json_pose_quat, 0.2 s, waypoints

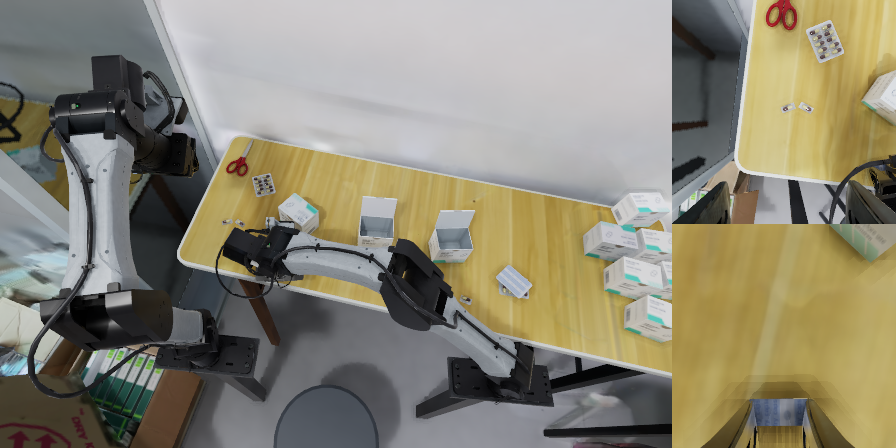R 208 179 21, 38 6 -92, 12 -99 -2, 25. L 271 355 301, 44 -1 -90, 0 -100 2, 56. Camera -156 41 862, 51 2 -86, 9 -100 2
{"right": {"position": [0.208, 0.179, 0.021], "rotation": [0.021, -0.979, -0.059, -0.195], "gripper": 0.025}, "left": {"position": [0.271, 0.355, 0.301], "rotation": [0.007, 0.974, 0.003, 0.227], "gripper": 0.056}}

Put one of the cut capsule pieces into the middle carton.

{"right": {"position": [0.217, 0.166, 0.086], "rotation": [0.023, -0.978, -0.051, -0.201], "gripper": 0.022}, "left": {"position": [0.272, 0.355, 0.301], "rotation": [0.007, 0.974, 0.003, 0.228]}}
